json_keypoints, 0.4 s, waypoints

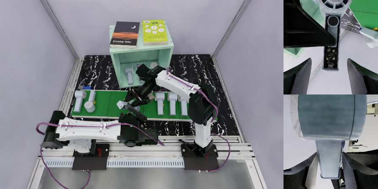R 198 93 210, -46 64 -62, -82 -57 3, 38. L 154 94 245, 78 5 -62, -51 62 -59, 58. Camera -117 8 853, 51 1 -86, 1 -100 -1
{"right": {"points": [253.1, 16.3, 284.5, 221.4, 108.9, 209.3, 174.1, 76.1, 210.8]}, "left": {"points": [60.4, 87.8, 319.2, 134.6, 118.0, 221.9, 174.2, 69.8, 268.0]}}

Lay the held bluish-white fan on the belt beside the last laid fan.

{"right": {"points": [266.8, 10.8, 277.9, 222.0, 72.3, 184.6, 208.3, 57.9, 183.8]}, "left": {"points": [99.9, 136.6, 323.4, 157.6, 162.4, 214.1, 211.9, 138.7, 265.3]}}
